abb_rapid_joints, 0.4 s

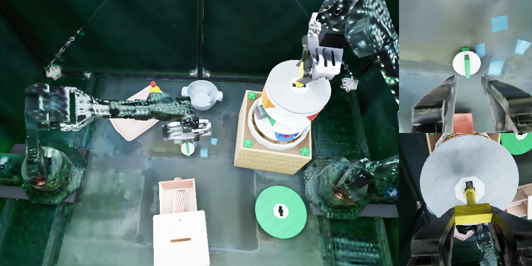R joints -39 -7 -28 2 126 147, 157 -249 422, -1 -1 -100, -100 6 1, 42. L joints 16 27 -3 0 66 -87, 117 26 68, 0 1 -100, 19 -98 -1, 31. Camera -232 -27 927, 41 2 -91, 5 -100 1
T_ROB_R: MoveAbsJ [-39.1,-7.5,-28.3,1.6,125.6,147.1], vmax, fine, tool0;
T_ROB_R: g_MoveTo 42.3;
T_ROB_L: MoveAbsJ [16.0,27.0,-3.2,0.1,65.5,-86.8], vmax, fine, tool0;
T_ROB_L: g_MoveTo 30.7;

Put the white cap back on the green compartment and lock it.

T_ROB_R: g_MoveTo 0.0;
T_ROB_L: MoveAbsJ [16.0,28.8,-1.6,0.3,62.6,-86.4], vmax, fine, tool0;
T_ROB_L: g_MoveTo 30.3;
